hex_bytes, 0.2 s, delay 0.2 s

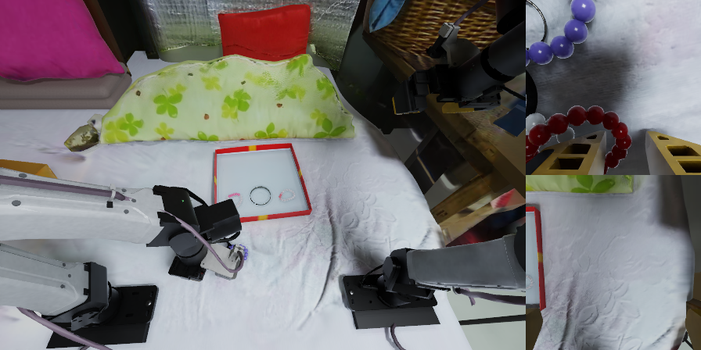R 333 247 371, -3 88 47, 100 -1 7, 94. L -134 544 146, -4 100 -2, -19 -3 -98, 24. Camera 556, 3 79 61, 100 -3 0

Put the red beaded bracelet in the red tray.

80080080080080080000080B7F77D983280B81DFFF
